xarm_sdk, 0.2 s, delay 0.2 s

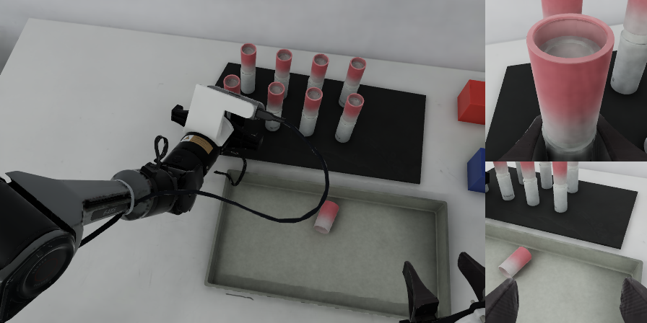R 271 -205 147, 86 29 -42, 32 -95 0, 59. L 529 77 38, 90 -22 -38, -24 -97 1, 23. Camera 91 -12 681, 47 8 -88, 17 -99 0
right.set_servo_cartesian([271.0, -205.2, 147.5, 179.6, -65.4, 19.0])
right.set_gripper_position(568)
left.set_servo_cartesian([528.8, 77.3, 38.1, 177.8, -67.8, -11.6])
left.set_gripper_position(222)

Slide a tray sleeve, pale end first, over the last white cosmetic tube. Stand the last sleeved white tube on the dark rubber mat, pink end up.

right.set_servo_cartesian([271.1, -205.1, 147.6, 179.7, -65.5, 18.9])
right.set_gripper_position(571)
left.set_servo_cartesian([526.4, 71.6, 37.5, 179.0, -67.5, -14.0])
left.set_gripper_position(109)
